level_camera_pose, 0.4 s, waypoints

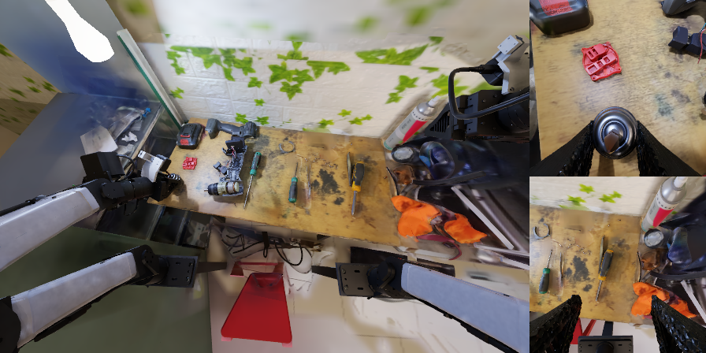R 353 265 227, 2 90 44, 100 1 -7, 71. L -333 517 250, 32 77 55, 89 -4 -46, 39. Camera 561, -3 89 45, 100 3 0
R588566307502590544600501493071 L417629313532577555589496454039

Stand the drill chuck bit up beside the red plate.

R588566307502590544600501493070 L418629315536571561587498451000
